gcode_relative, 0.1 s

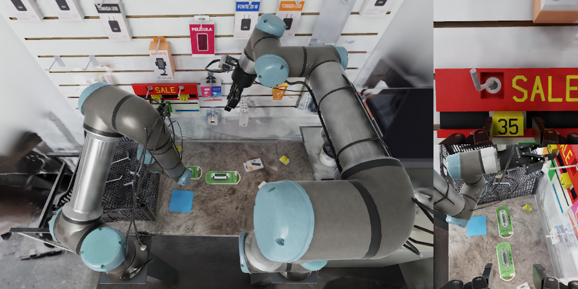R 469 -75 535, 1 32 -95, 98 -18 -5, 52. L 647 247 372, 100 0 -1, 0 -100 0, 51. Camera -128 -32 1162, 55 0 -83, 0 -100 0

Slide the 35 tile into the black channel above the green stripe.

T1 G91 G1 X0.0 Y0.0 Z0.0 A0.0 B0.0 C0.0 S51.8
T2 G91 G1 X0.0 Y-3.7 Z-0.1 A0.0 B0.0 C0.0 S50.4
